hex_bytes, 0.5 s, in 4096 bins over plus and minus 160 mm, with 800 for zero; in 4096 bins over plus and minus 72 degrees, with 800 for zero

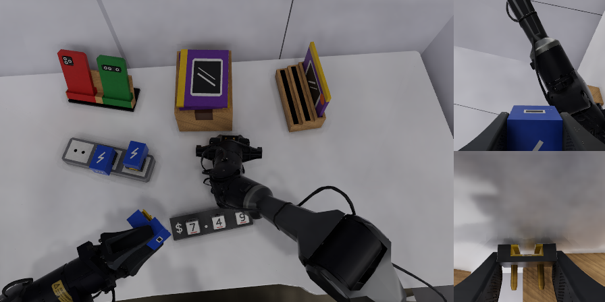R 7 779 338, 3 69 72, -100 -2 5, 38. L -120 569 79, 88 -10 47, 18 98 -13, 36. Camera 799, 0 93 37, 100 0 0

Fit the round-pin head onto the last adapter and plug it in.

7D0AB343C4FE8C39B5BB58097F77FC803801804C1F
